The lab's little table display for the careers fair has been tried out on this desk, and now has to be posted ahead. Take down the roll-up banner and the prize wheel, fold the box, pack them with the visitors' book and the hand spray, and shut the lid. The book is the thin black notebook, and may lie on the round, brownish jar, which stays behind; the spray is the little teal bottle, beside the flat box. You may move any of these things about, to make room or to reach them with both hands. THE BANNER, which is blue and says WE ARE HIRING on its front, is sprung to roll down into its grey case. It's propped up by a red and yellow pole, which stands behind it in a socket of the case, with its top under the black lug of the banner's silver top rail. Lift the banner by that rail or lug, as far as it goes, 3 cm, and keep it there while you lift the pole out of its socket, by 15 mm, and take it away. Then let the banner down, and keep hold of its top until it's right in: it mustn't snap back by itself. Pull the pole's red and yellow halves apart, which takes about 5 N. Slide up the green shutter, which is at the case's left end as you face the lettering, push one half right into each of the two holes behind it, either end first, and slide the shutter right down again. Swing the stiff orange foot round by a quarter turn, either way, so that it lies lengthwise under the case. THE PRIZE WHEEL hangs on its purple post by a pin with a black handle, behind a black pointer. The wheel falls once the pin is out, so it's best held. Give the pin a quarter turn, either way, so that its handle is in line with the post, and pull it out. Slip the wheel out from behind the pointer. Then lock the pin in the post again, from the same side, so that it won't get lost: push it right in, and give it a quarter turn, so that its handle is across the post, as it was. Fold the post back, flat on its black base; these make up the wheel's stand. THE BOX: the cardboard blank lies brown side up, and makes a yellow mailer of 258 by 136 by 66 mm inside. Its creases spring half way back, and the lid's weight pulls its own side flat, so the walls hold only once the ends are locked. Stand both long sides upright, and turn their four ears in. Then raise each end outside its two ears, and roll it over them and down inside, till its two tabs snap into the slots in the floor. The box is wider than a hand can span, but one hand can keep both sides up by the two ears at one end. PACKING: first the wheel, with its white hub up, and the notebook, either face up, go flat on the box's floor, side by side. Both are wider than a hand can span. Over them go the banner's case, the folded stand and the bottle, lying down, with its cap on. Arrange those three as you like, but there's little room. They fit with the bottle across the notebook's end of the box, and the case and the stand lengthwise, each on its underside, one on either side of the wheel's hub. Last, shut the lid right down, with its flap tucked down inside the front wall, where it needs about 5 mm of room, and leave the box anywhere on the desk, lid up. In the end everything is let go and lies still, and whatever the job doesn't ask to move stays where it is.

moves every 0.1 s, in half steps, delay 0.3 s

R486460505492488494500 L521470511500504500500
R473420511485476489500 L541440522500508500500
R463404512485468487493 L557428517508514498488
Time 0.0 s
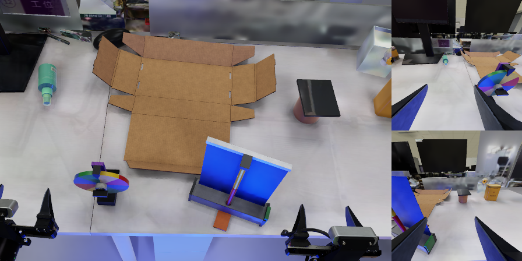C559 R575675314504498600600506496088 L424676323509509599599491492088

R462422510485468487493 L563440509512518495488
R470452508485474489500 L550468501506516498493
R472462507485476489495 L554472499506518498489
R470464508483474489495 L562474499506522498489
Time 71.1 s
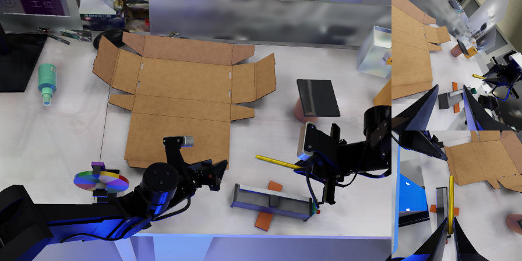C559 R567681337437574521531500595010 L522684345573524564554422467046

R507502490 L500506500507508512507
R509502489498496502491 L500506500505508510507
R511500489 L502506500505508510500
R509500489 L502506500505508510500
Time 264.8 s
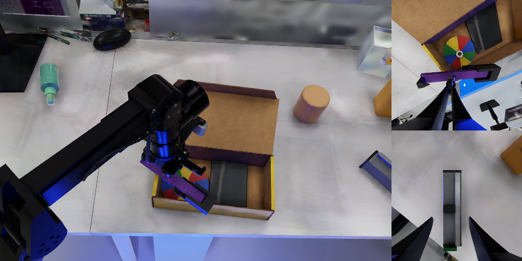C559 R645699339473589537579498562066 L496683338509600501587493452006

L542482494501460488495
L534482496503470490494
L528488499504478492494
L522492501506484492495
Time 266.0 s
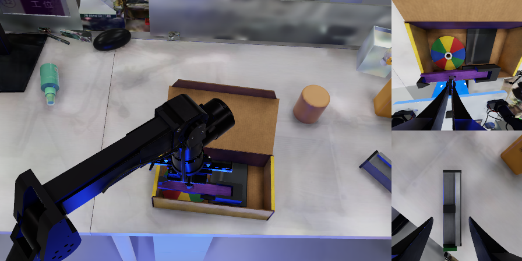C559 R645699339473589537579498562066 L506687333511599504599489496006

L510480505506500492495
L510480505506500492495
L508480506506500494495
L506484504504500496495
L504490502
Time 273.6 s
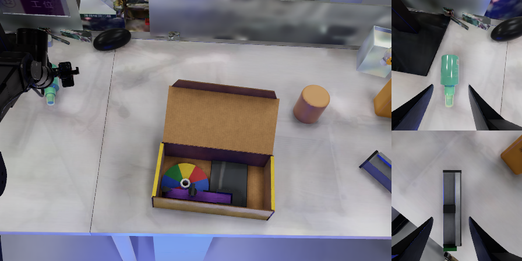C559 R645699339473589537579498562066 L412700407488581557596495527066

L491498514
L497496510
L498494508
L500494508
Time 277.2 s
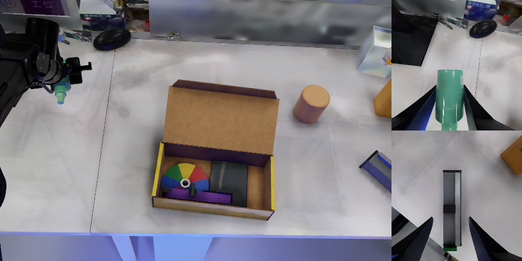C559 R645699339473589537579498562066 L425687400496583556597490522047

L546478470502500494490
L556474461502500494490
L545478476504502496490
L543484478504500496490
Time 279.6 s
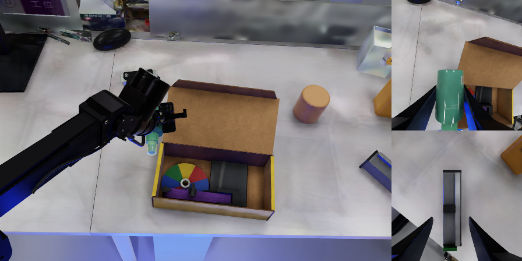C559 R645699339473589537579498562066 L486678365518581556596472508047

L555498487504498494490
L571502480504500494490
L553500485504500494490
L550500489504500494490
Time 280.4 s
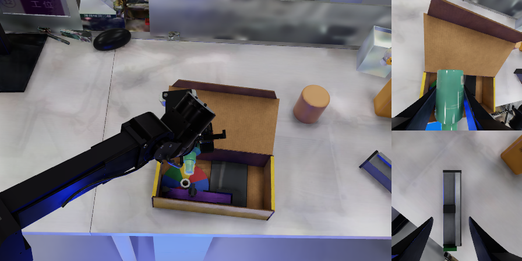C559 R645699339473589537579498562066 L507679356526579555594467504047

L560504495506498494490
L572510490506500492490
L554506489504502494490
L552506495504500494490
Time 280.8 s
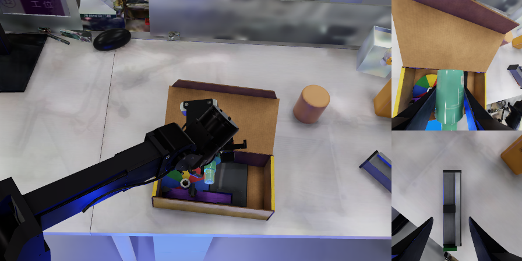C559 R645699339473589537579498562066 L518681352530579554593464502047

L560508497504500494490
L564514495504500494490
L554512491502502494490
L542508498504500494490
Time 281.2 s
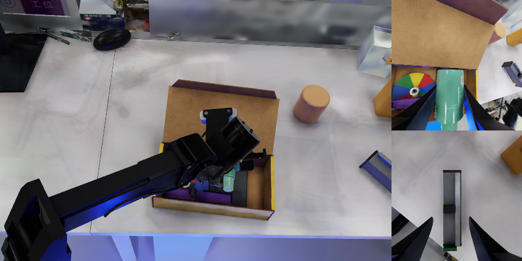C559 R645699339473589537579498562066 L529684349533577554592461499047

L534508504504498494490
L532510502504498496490
L528508501
L522502503504498496490
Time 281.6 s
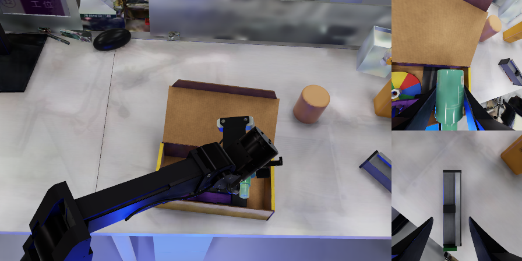C559 R645699339473589537579498562066 L538688347536577553591459497047

L518500505504498496490
L518502505504498496490
L520502505504498496490
L520502503
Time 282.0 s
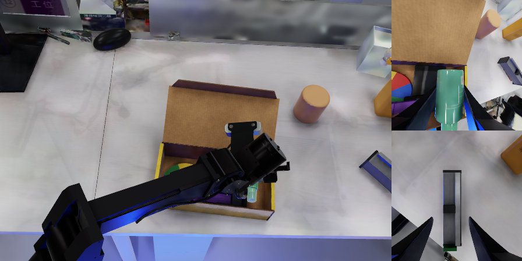C559 R645699339473589537579498562066 L542690346537576553591459497047

L514498503
L508496506
L506494508
L504494508
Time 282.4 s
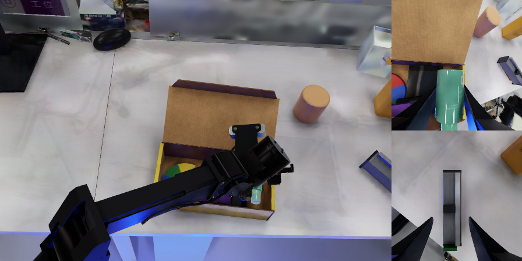C559 R645699339473589537579498562066 L545692346538576553591458496047

L504494508
L504494508
L502496506
L502496502
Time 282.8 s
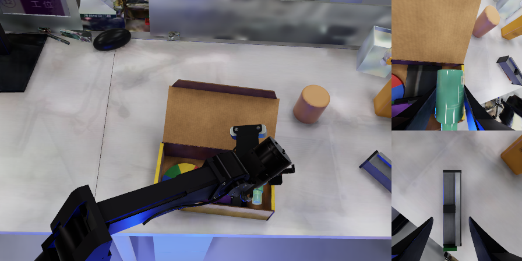C559 R645699339473589537579498562066 L545692346538576553591458496047

hold
hold
hold
hold
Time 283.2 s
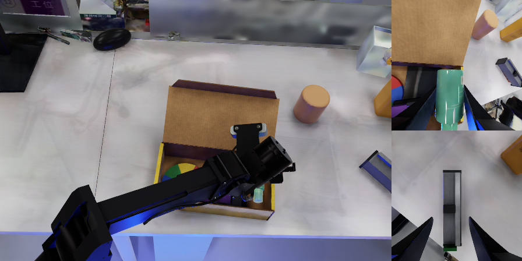C559 R645699339473589537579498562066 L545692347538575555590457497047

R494520506 L502528502
R489542515 L502554504
R487556519 L502572506
R487558523 L502574506
R495538514 L502548508
R500518508 L502530504
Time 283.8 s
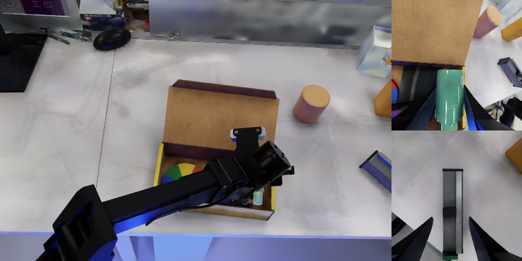C559 R644703340472589537578498562066 L546697347538575555590457497047

R504504502500502500460 L502522504
R504504500500502502460 L500524502
R496474498498500502460 L498520500
R488444495498500502460 L496512500
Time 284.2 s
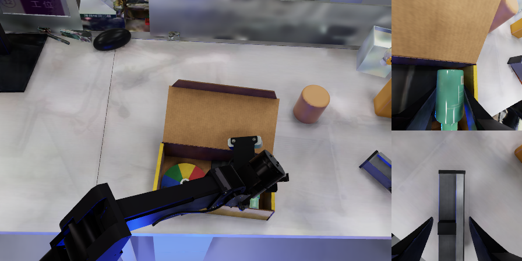C559 R642709342473589537578498562060 L546706347538575555590457497047

R484422493500498502460 L498504502
R462424494504494500460 L498502502500500500514
R441434491508490500490 L498504500500500500507
R425448486506486502490 L498504500500500500505
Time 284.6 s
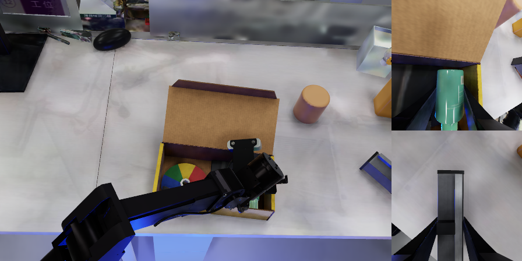C559 R641706341472590534578501562044 L546708347538574555590457497047

R448466495506490502490 L496504498
R450468497506490502490 L494496492
R442468495508488500490 L489488489
R425462492506486502490 L487482485
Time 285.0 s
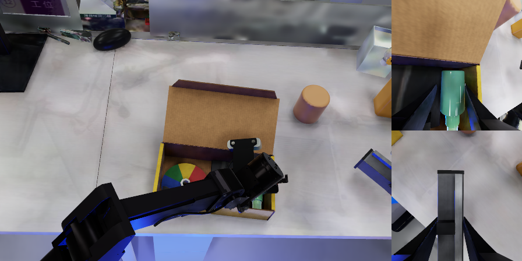C559 R631696338470590532575501566044 L547708348538574556590456497054

R446468499506490502490 L493484488
R448474501506490502490 L493484486
R438478499506490502490 L491482486
R420474498506486502490 L491474484
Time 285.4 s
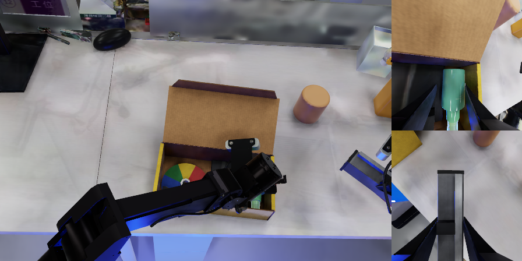C559 R621693336468590530570501571044 L545706347538574555590456497053

R442476505508490502490 L495480488
R444480507508490502490 L491464490
R436482507506490502490 L487444491
R418478506506486504490 L487424491
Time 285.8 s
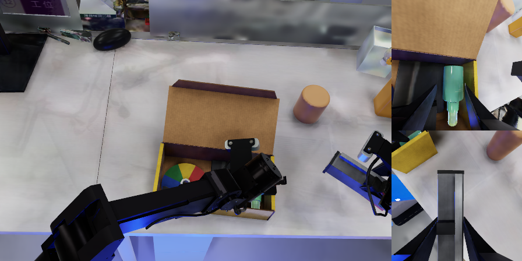C559 R610690334466590528564501577044 L544703345538574555590456497053

R442480507506492504490 L494440492
R444482507506492504490 L469466490500502506493
R434484509506490502490 L445482487501504510493
R416482510506486504490 L433476487501504510500
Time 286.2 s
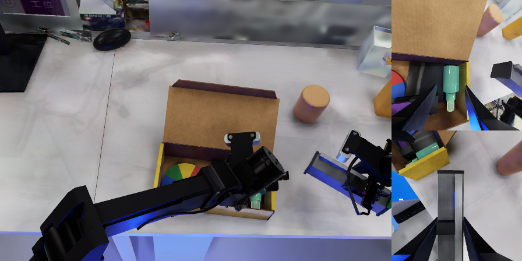C559 R599689334464590526558500581044 L543695344538574555590456497053

R442484509506492504490 L458478494502504506500
R446486509504492504490 L456492494500506508493
R437486511506492504490 L441504489501506510493
R414484510506486504490 L429502488501508510500
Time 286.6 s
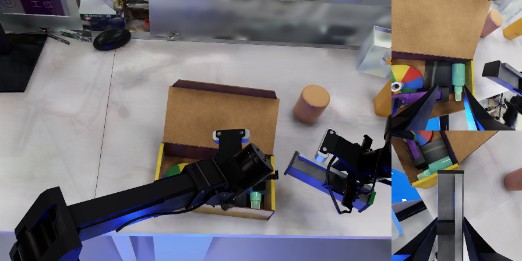C559 R588688335462590523552500585044 L535690342536575555591459496047

R440484509506492504490 L454494494502506506500
R444484511504492504490 L456496494500506506493
R437486513504492504490 L445502489500506508493
R417484514506486504490 L431502488501508510495
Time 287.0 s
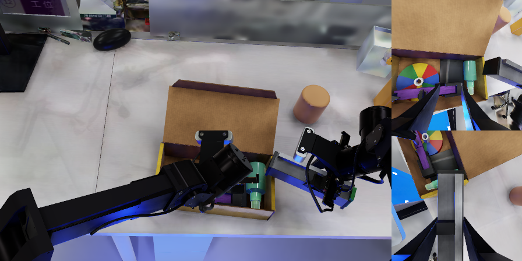C559 R575687335460590520545500589044 L523689340533577554593465493041

R441484513506492506490 L456498494500506506500
R445484517506492504490 L458500494500506506493
R435486519506490504490 L445504489500508508493
R415486520506486506490 L429502488501508510500
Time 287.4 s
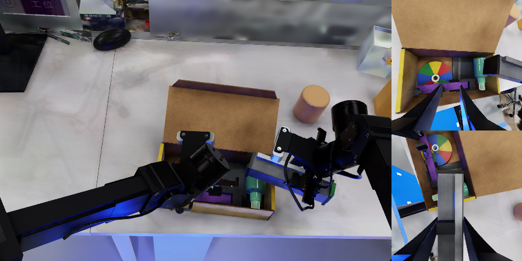C559 R565687336460590517540501592044 L514689339531578554595469491034

R439488515504492506490 L454498494500506506500
R443488519504492506490 L458500492500506506493
R435488525504490506490 L445506487500508508493
R417488526504486506490 L431504486501508510495
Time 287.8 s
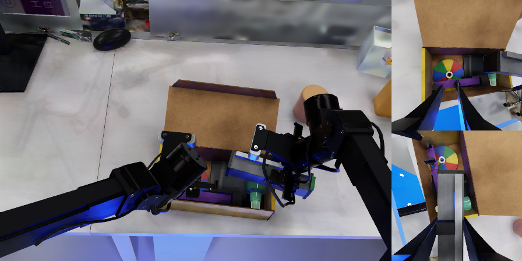C559 R552686337458590514532500595044 L502688338528580554596474488028

R439488519504492506490 L454500492500506508500
R443488523504492506490 L456502492498506508492
R437490529504490504490 L443506487499508510493
R420490534504486504490 L427506486499508512500
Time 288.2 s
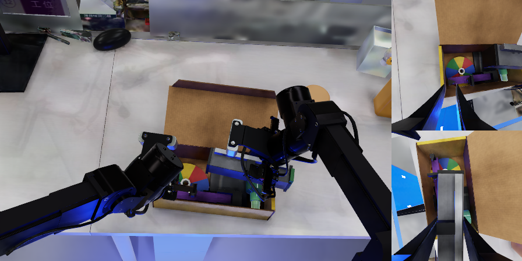C559 R541687340457590511525500597044 L492688337526580554597479485021

R441490521504490506490 L453504490498506508500
R451500521504494506490 L451506489498508508494
R453508524502494506490 L441508487499508510494
R445512529504492506490 L431504488499508512500
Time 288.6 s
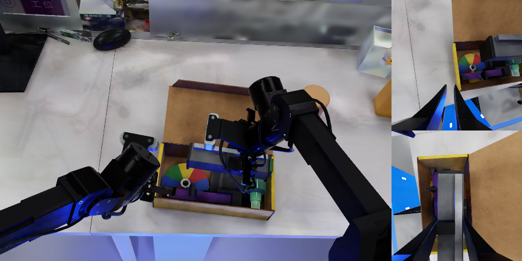C559 R530687345457590508518500598044 L481687336523581554597484483014

R455502518504494506490 L457504490498506508500
R475490513504498506490 L465506490498508506493
R489484511506500506490 L467508490498506506493
R492486508504500506490 L466506492498506506500
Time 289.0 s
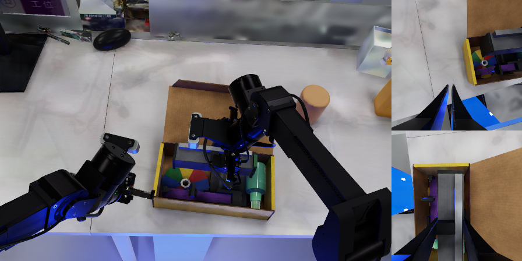C559 R523691348457590506514501599044 L471687334520582554597489480007

R492488508504500506490 L474506491496506506500
R492486508504500506490 L478506491496504504500
R492486508504500506490 L484506491
R492488506504500506490 L484506493498504502500
